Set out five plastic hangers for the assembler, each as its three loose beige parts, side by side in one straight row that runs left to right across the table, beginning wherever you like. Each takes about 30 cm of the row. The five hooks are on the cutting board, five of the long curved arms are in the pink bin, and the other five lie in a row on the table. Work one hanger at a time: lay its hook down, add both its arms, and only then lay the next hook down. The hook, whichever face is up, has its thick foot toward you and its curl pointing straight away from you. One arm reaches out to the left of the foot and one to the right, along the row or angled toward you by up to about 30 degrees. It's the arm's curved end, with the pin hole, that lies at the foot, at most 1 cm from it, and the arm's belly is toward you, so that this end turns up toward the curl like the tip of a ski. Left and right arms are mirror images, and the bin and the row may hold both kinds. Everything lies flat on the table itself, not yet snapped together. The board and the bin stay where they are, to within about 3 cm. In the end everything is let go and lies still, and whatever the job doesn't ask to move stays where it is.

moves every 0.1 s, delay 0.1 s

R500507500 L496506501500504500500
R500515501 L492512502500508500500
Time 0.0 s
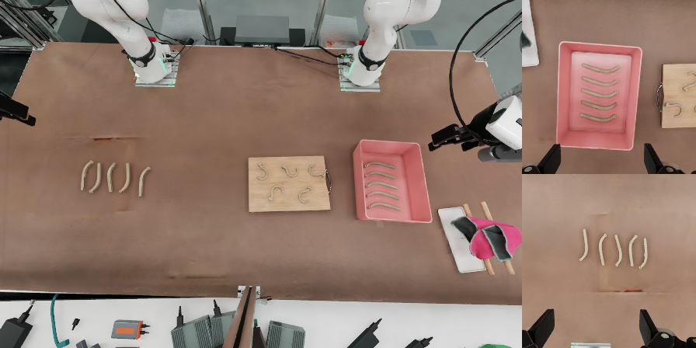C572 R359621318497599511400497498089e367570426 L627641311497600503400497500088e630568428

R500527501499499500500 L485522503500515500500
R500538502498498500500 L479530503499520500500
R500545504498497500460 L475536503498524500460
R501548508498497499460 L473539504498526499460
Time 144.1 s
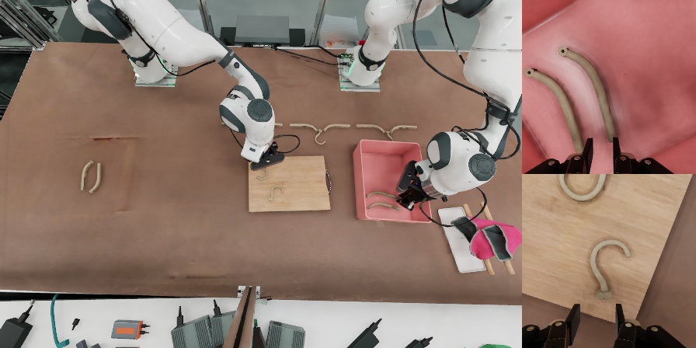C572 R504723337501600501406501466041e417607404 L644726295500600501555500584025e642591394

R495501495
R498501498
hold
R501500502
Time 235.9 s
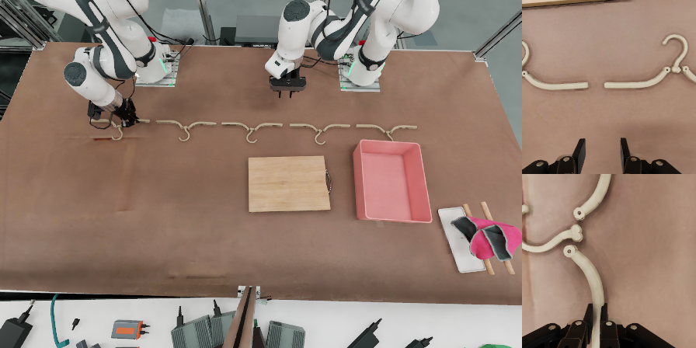C572 R362729388498599516501484599012e365566441 L529699399500600500400500505041e614565446

R500504504
R500503503
R500503503
R500503503
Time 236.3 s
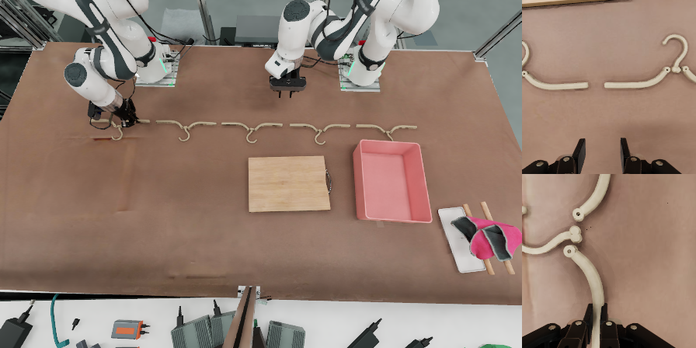C572 R361730388498599516501484599012e365566440 L529699399500600500400500505041e614565446

R500502503
R500502503
R500501503
R500500502
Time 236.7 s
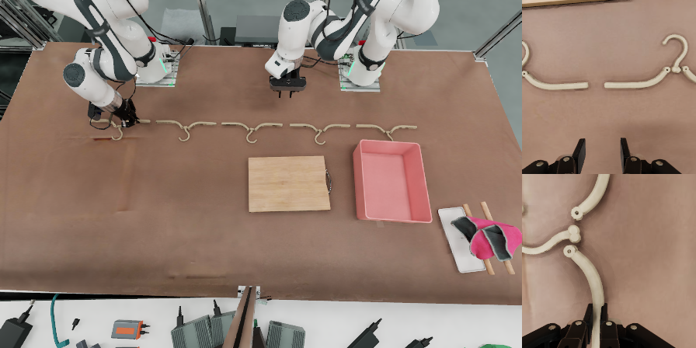C572 R361730389500599516501484599012e366566439 L529699399500600500400500505041e614565446

hold
hold
hold
R502499500
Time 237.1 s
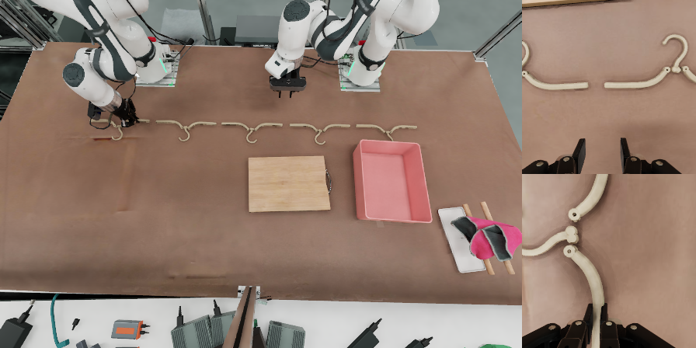C572 R361731389500599516501484599012e366566439 L529699399500600500400500505041e614565446

hold
hold
hold
hold
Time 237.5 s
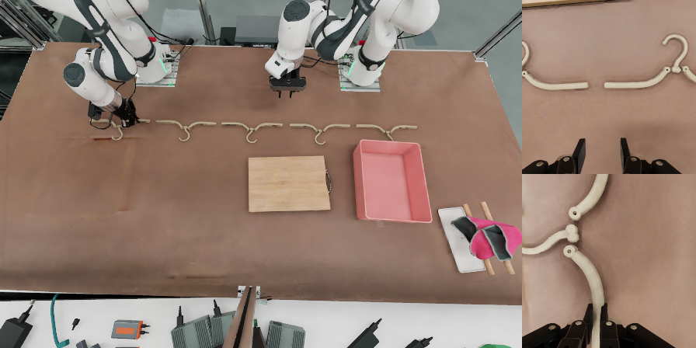C572 R361731389500599516500484599012e366566439 L529699399500600500400500505041e614565446

R500499501
R500500501
R500501502
R499502502
R499503501
R499504501
R499503500
